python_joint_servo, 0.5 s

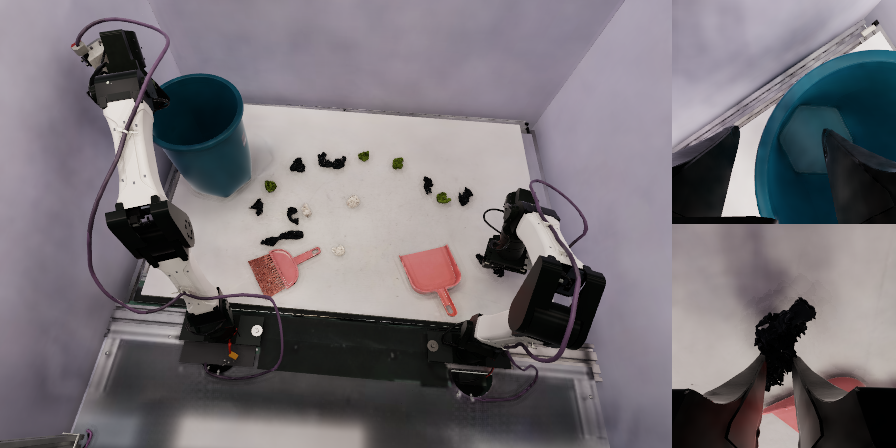R joints -13 84 50 -57 15 96, 224 -371 50, -7 -25 -97, -94 33 -2, 18. L joints 19 105 122 -60 -24 -27, 412 514 320, 49 62 -62, 82 -57 8, 66. Camera -161 19 947, 46 3 -89, 8 -100 1
right.servo_j([-0.231, 1.462, 0.877, -0.997, 0.267, 1.681])
right.gripper.move(0.018)
left.servo_j([0.333, 1.838, 2.125, -1.040, -0.419, -0.471])
left.gripper.move(0.066)

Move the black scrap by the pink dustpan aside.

right.servo_j([0.040, 1.548, 1.127, -1.199, 0.259, 1.760])
right.gripper.move(0.016)
